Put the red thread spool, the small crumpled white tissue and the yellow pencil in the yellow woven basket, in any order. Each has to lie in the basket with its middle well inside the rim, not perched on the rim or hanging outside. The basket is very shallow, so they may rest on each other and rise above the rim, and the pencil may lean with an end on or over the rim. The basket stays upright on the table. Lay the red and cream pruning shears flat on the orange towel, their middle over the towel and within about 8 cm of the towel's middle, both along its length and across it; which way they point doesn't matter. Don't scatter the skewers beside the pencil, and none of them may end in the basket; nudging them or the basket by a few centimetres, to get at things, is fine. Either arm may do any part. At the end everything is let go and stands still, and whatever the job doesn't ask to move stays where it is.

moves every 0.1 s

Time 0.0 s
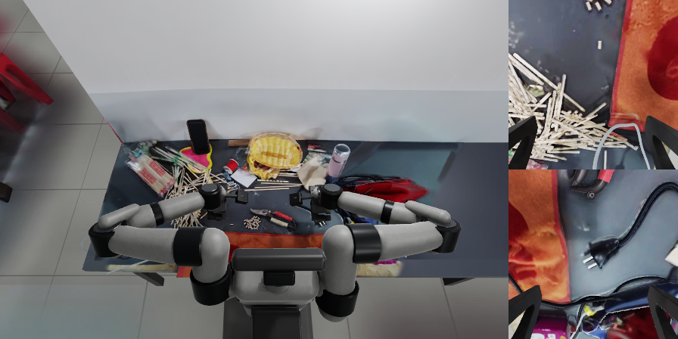C560 R554776361500600498501502600089e609687310 L463772363499600500501500400089e409685311

L509505511500501500491
L516510523501501500490
L514510521501501500494
L515509520501500500487
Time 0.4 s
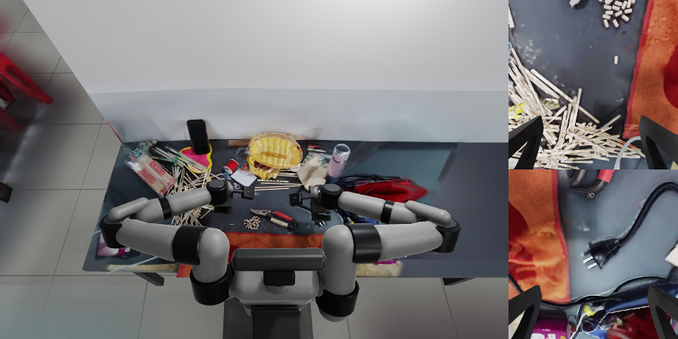C560 R554776361500600498501502600089e609687310 L469774369500600502498502400079e411690317

L517512523500500500487e515513526
L519513527500501500493e518514527
L522510527501502499487
L523511527501502499487
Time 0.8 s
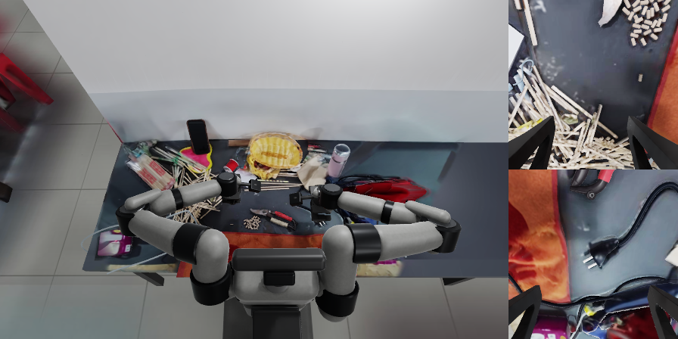C560 R554776361500600498501502600089e609687310 L475780380499600503499503400055e418696327

L522512526501502500493
L523512527501502499487
L524513526500502499487
L521513526500501499493
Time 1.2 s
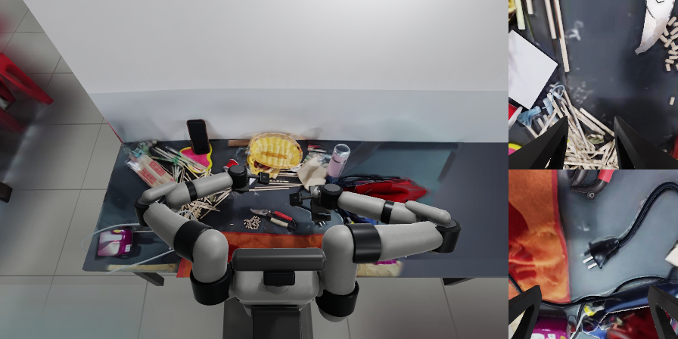C560 R554776361500600498501502600089e609687310 L483784390499600504497504400037e425701334

L522514525500502499489
L522515526500502499488
L521515524500501500493
L520515522500501499492
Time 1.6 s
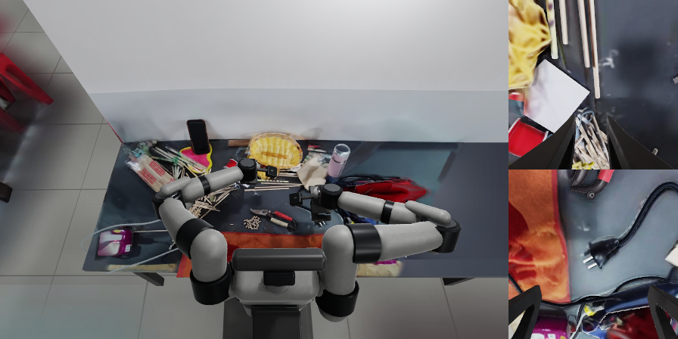C560 R554776361500600498501502600089e609687310 L490789400499600505495505400025e435707341

L518515519500502499492
L513515516
L510513511
L508509508
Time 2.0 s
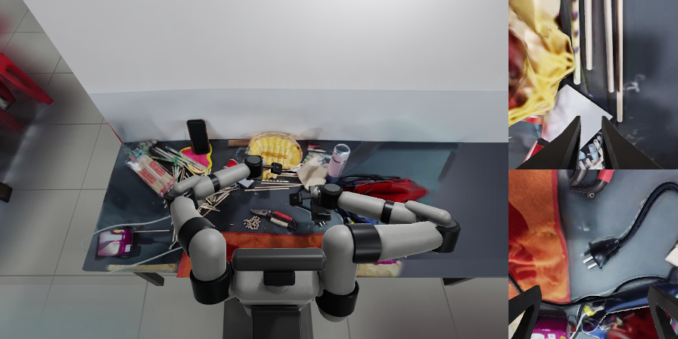C560 R554776361500600498501502600089e609687310 L496794407499600506494506400017e443712344

L505508506
L503508506
L502509505
L502508504
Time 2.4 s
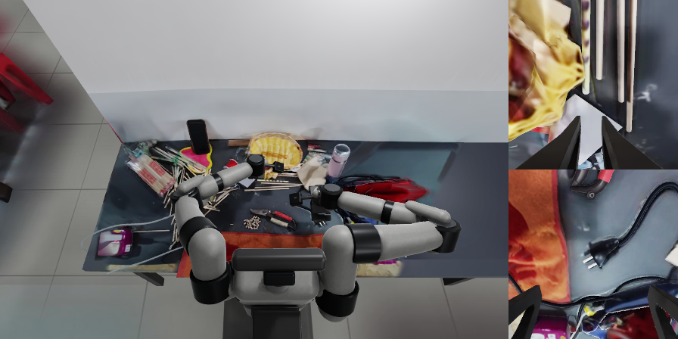C560 R554776361500600498501502600089e609687310 L498796410500600506494506400017e446713345

L501507503
L501506503
L500506503
L501506503
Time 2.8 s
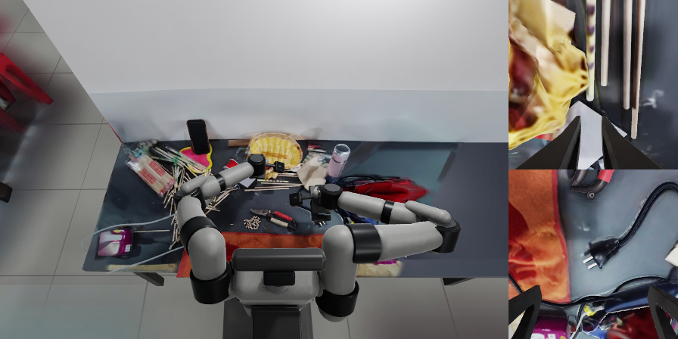C560 R554776361500600498501502600089e609687310 L499798411500600506494506400017e448715346

L500505502
L500503501
L499502501
L498502501
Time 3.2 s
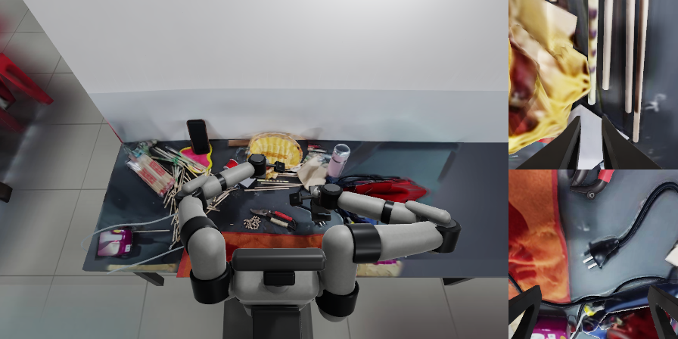C560 R554776361500600498501502600089e609687310 L500799411500600506494506400017e449715346

L497502500
L498502500
L498502500
L498502500
L498502500
L498502500
L498501500
L498501501
hold
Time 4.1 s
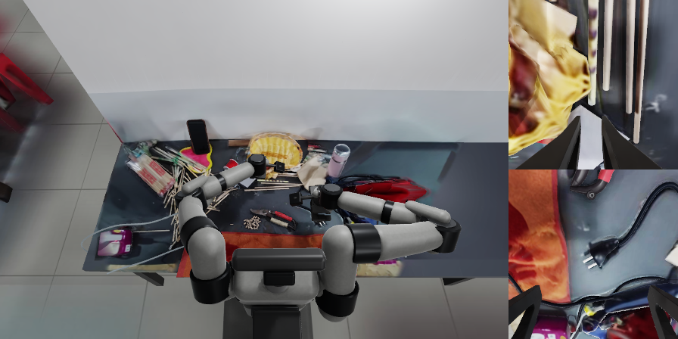C560 R554776361500600498501502600089e609687310 L500799411500600506493506400017e449715346

hold
hold
hold
L500507499
L501512499
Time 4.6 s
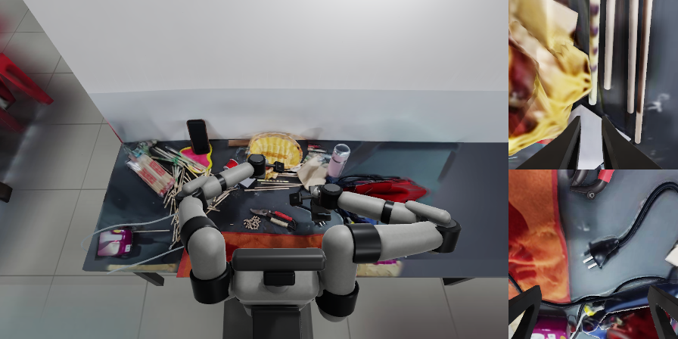C560 R554776361500600498501502600089e609687310 L499800412500600506494506400017e449716346

L503514498
L504508499
L504505501
L502505503
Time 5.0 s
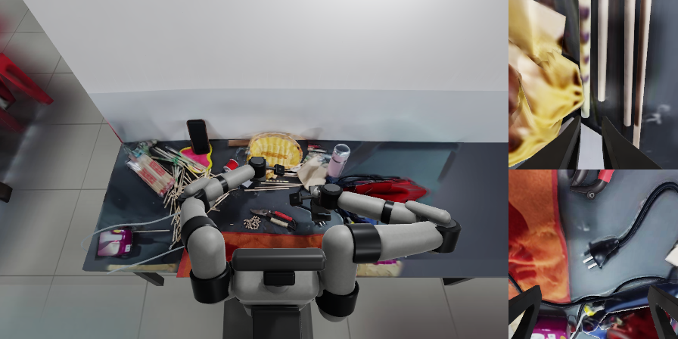C560 R554776361500600498501502600089e609687310 L500804410499600504494504400017e450718346

L501506502
L502505501
L502504502
L502505502
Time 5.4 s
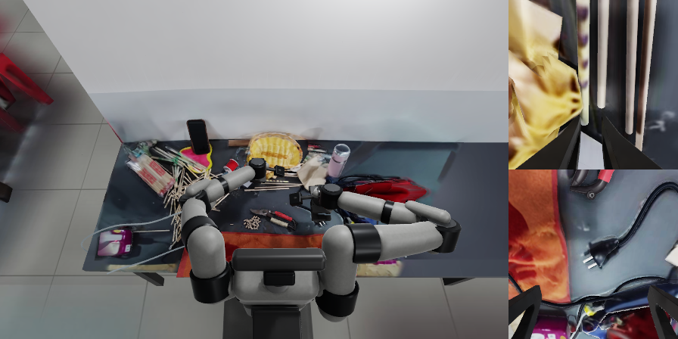C560 R554776361500600498501502600089e609687310 L500806410499600504494504400017e451719346

L501506502
L501504501
L502501502502500500494
L502499502502500500494
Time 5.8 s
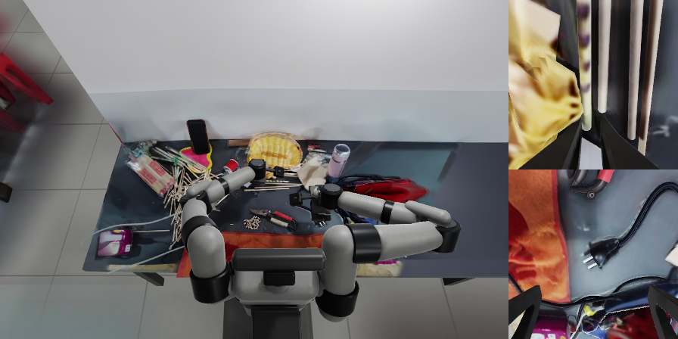C560 R554776361500600498501502600089e609687310 L499808410499600504494504400013e451720346

L502499501501500500495
L502499501
L502499501
L502499501
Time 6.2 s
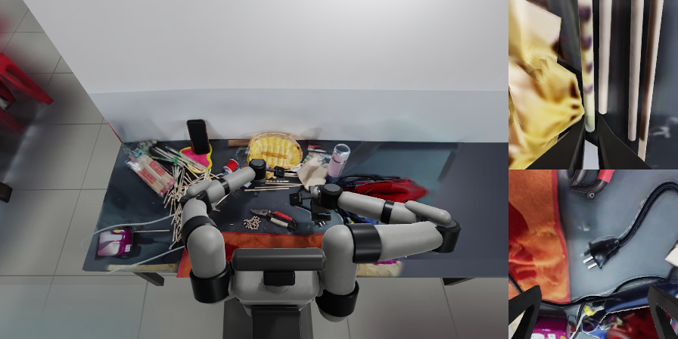C560 R554776361500600498501502600089e609687310 L500808410500600504494504400009e452720346

hold
hold
L500499501501500500495
L500500501501500500495
L500500501501500500495
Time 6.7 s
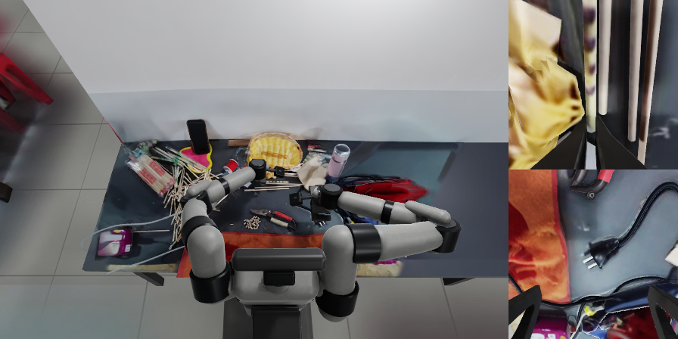C560 R554776361500600498501502600089e609687310 L500808410500600504494504400006e452720346

L500499501501500500495
L500500501501500500495
L501500501501500500504
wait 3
L500492499
L500484497
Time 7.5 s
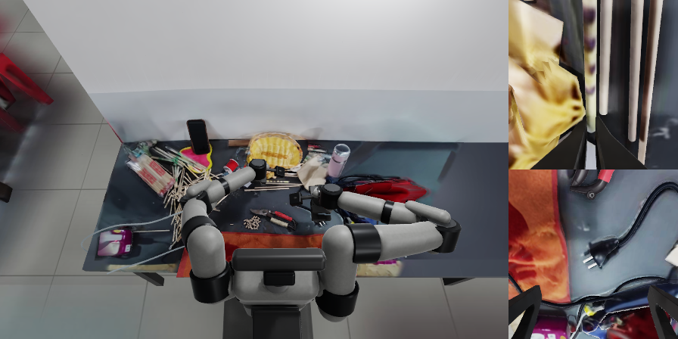C560 R554776361500600498501502600089e609687310 L501807411500600505493505400006e451719346

L501468497
L498458498
L499459516506502499500
L500467533512505498500
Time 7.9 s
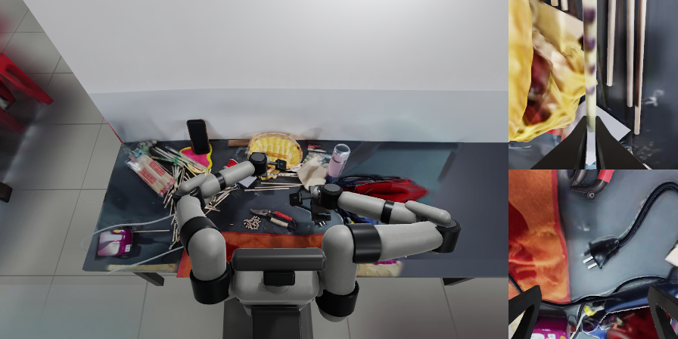C560 R554776361500600498501502600089e609687310 L501793413501599511491511401006e447713346

L501481538513507498500
L500490539513506499500
L499495535511504499500
L504501528509504499500
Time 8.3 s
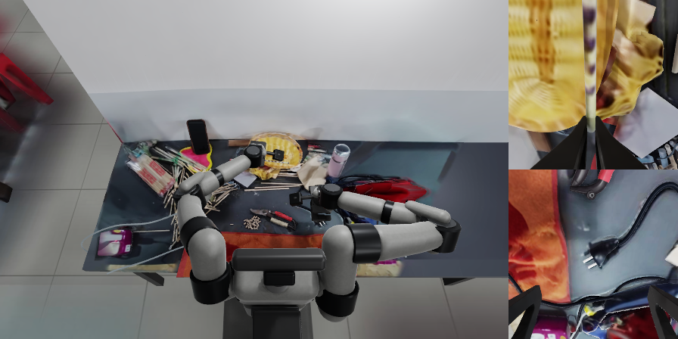C560 R554776361500600498501502600089e609687310 L500789428504596527485528405006e449713347

L506507522506504499500
L504510518504503499500
L503507515504502499500
L504503509503502499500
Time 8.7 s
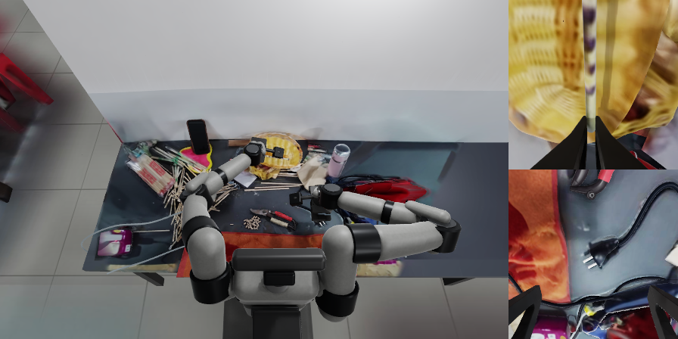C560 R554776361500600498501502600089e609687310 L501792435506594533481533408006e453716348

L503505504
L502506505
L501508504
L502506503
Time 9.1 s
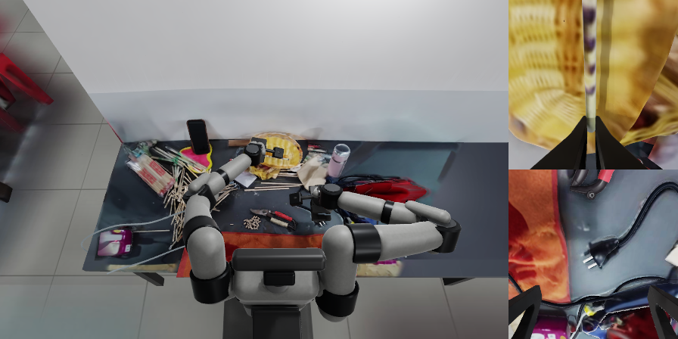C560 R554776361500600498501502600089e609687310 L501795437506594533481534408006e455717348

L503505503
L502504504
L502504503
L502504502
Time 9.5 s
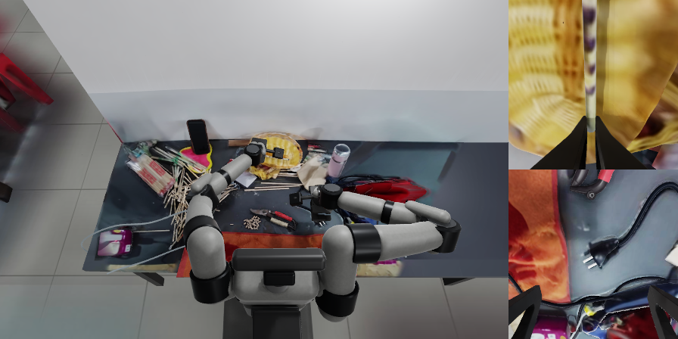C560 R554776361500600498501502600089e609687310 L501797438506594533481534408006e457718348

L502502502
hold
hold
hold
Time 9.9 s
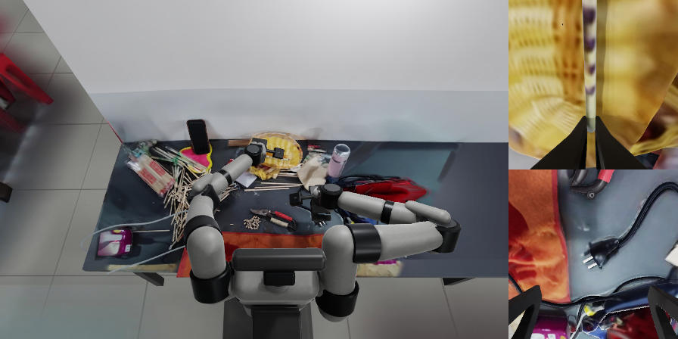C560 R554776361500600498501502600089e609687310 L502797438506594533481534408006e458718349

hold
hold
hold
R499502511502505503500 L500500500501500500514
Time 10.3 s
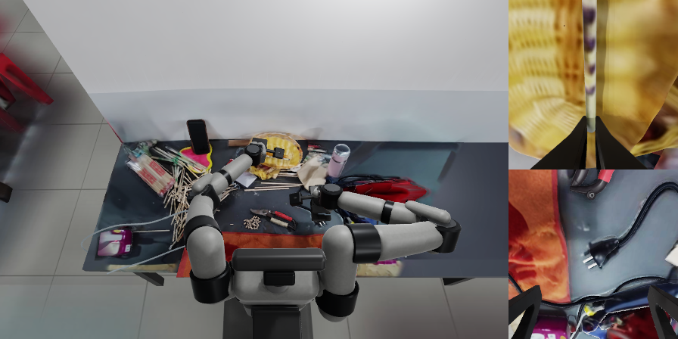C560 R554775362499600498502502600089e609688310 L502797438507594534481534408007e457718349

R498504521504511506500 L500500500501500500513
R499506526504514507500 L497487494500499500510
R499509523503514507500 L494473489499498500500
R499507518503511506500e498506507 L492472490
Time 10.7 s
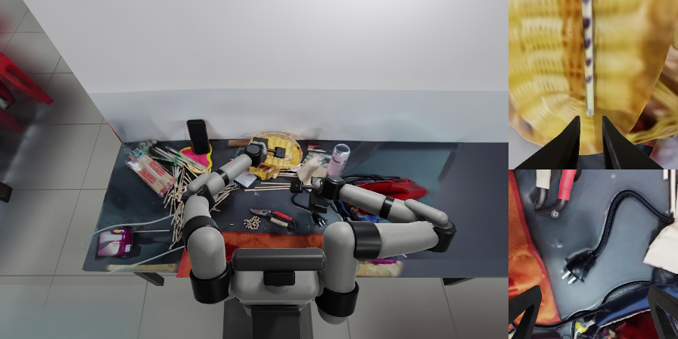C560 R553777371490599505519497598089e610694312 L502791436508593535481536409018e453716348

R499507520503512507500e497507507 L483478493499490499507
R498505529505514508500 L479485487498483498507
R496504537507516509500 L480492486497481497509
R495511528503517510500 L482497488498482496506
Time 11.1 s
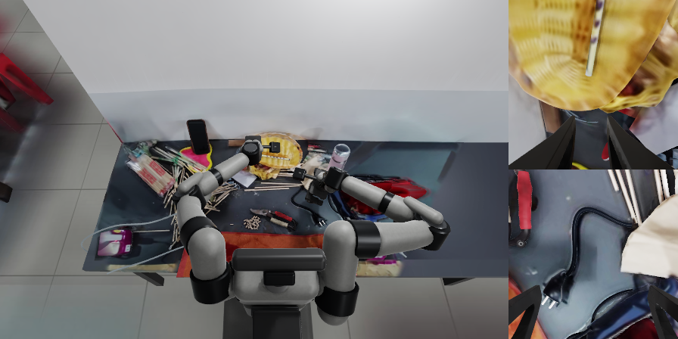C560 R552778383481597515539494592089e609699315 L495785433503594535502535406027e447714346

R496511528503517509495 L482501489498481496509
R498509530504517509495 L483502490498481496507
R497509529505516509500 L483503490497481496510
R497510530505516509500 L484502490497481496507
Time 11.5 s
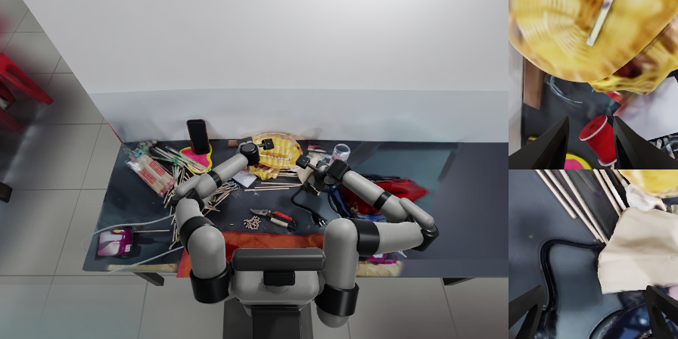C560 R552781396474593527561494579084e607710318 L488785430499594534529532410037e445717345

R494511531504516510500 L484503489498481496509
R493510534505516510500 L485503489498482496507
R492513534505515509500 L487504489497483496510
R490515533504513509500 L487503490498485497507
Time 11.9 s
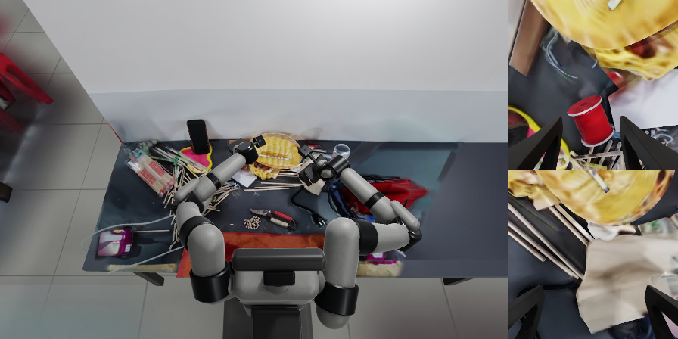C560 R551785410471587540577497564084e602721321 L480786428494595531552530420048e445722344

R491513527503510507500 L492502492498488497500
R491511522502506504500 L494502491498489496506
R492510519501503502500 L493501492498488497506
R493509516 L494502492498490497500
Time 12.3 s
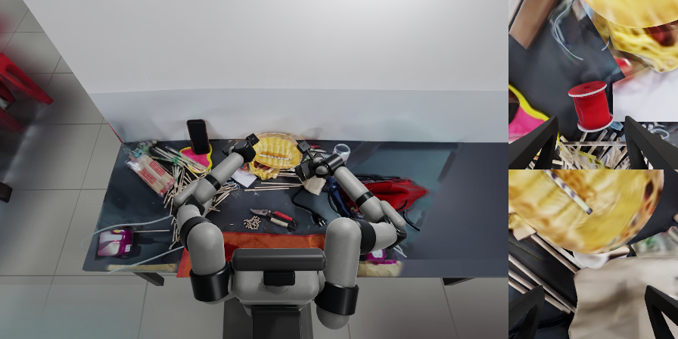C560 R548790417470585543582500557084e596728324 L476786426492595530564528428054e445725343

R493504512501501502500 L499502493498493497500
R494502506 L497501493499492497507
R498501502 L497500493499491497507
L497501493498491498500
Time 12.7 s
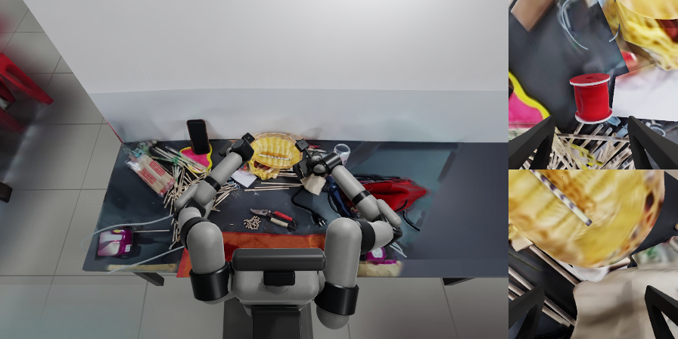C560 R547791420469584544582500557084e594729326 L473786425491596528574525437060e445728342

L498502494498493498500
L500501496499496498500
L497501495499495499500
L497500495499494499500
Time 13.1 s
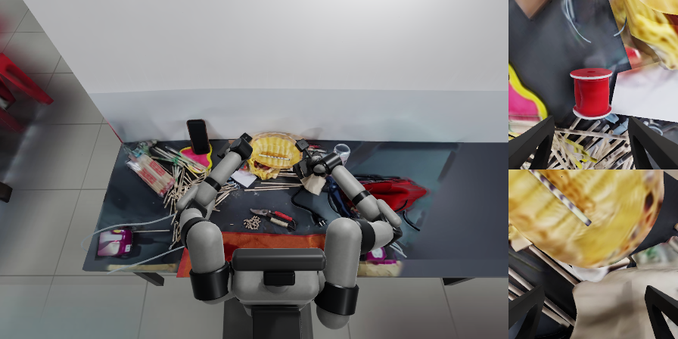C560 R547791420469584544582500557084e594729326 L472787424491596527579524443060e446730342

L497499495498494498500
L497500495498495498500
L496498497499497500500
L498498499
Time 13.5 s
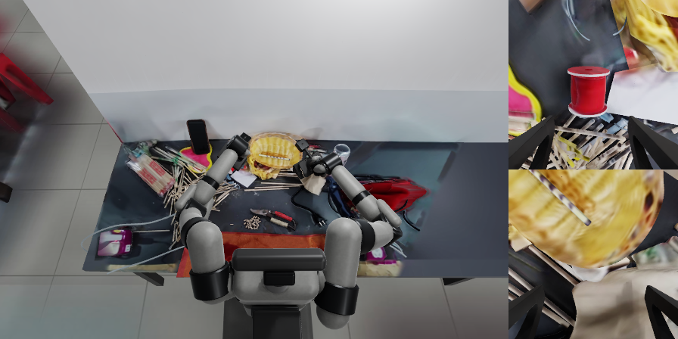C560 R547791420469584544582500557084e594729326 L472787423492596526582522447060e446729342

L500499498
L499499498
L500498498
L500498498
L501498498
L501498498
L501498498
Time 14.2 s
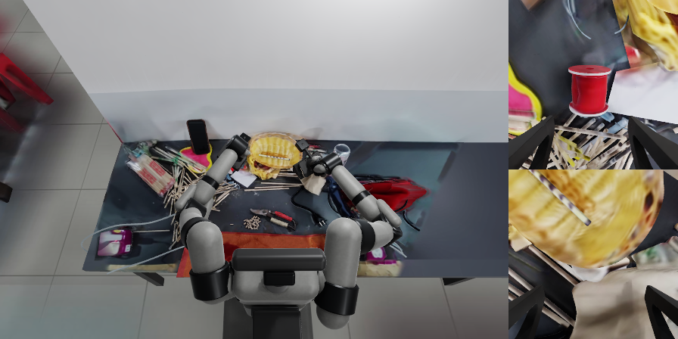C560 R547791420469584544582500557084e594729326 L471787423491596526582522447060e446729342

L501498498
L500498499
hold
hold
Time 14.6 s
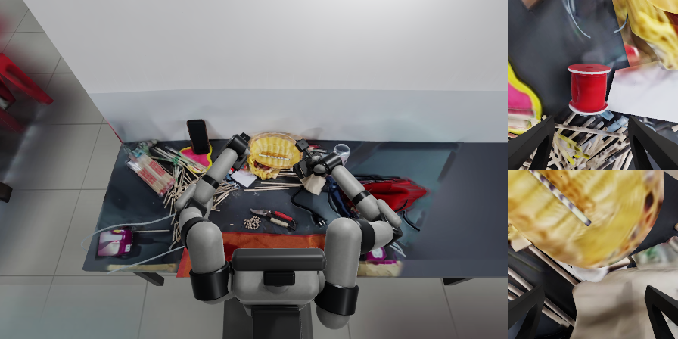C560 R547791420469584544582500557084e594729326 L471787423491596525582521447060e446729342

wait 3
R500512507
R500520512
R498519510
R493513508
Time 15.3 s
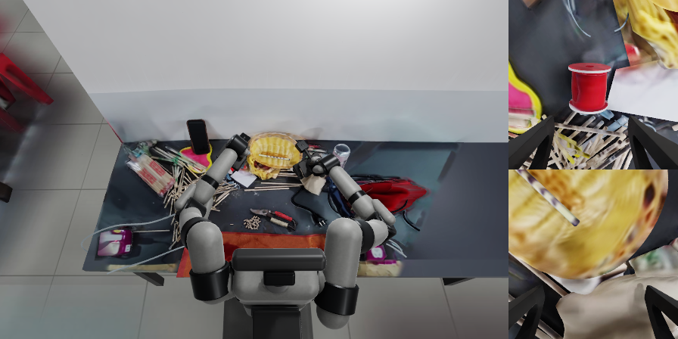C560 R547798424469584544583501556084e590731328 L471787423491596525582521447060e446729342

R494510509
R494510507
R495508504
R496505503
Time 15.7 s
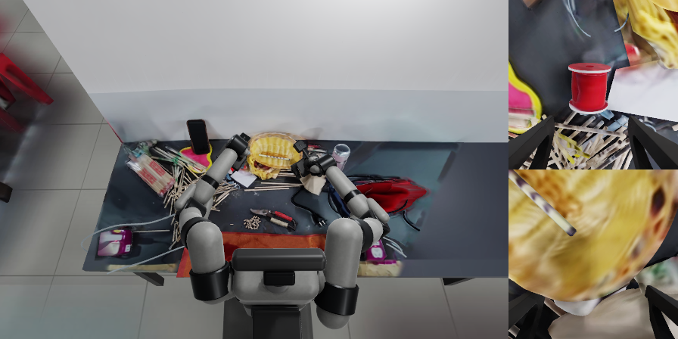C560 R546802426469584544583501556084e587732330 L471787423491596525582521447060e446729342

R497504504
R497504503
R496504502
R496504502
